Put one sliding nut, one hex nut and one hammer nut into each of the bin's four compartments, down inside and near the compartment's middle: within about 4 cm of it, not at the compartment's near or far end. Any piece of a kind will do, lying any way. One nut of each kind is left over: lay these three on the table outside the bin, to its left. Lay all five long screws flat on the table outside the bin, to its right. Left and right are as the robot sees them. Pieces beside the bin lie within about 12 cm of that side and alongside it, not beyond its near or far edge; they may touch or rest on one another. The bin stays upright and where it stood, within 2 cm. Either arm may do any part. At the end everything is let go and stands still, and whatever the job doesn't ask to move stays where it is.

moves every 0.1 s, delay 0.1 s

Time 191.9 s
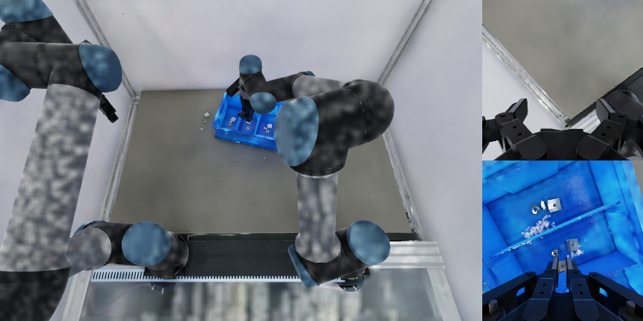C562 R500730422499600501560500580009 L401642364502600501577499436085

R496510500
R496500499
R496500498
R497500498
R497500498
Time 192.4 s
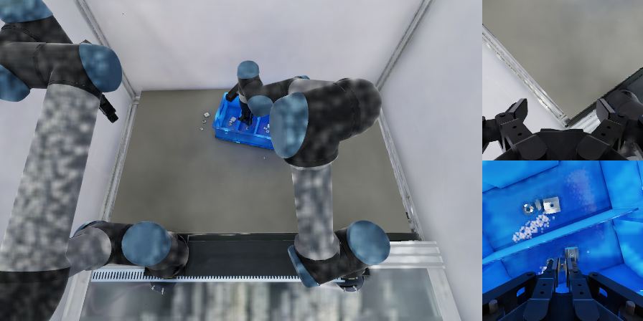C562 R499735423500600500557500582009 L401642364502600501577499436085

R498500499
hold
hold
hold
R500500500500500500514
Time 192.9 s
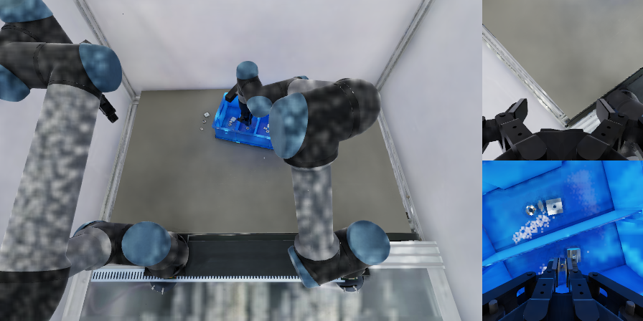C562 R499735423500600500557500582009 L401642364502600501577499436085

R500500500500500500507
R500489500500500500507
R500478500
R500463500
R500457500
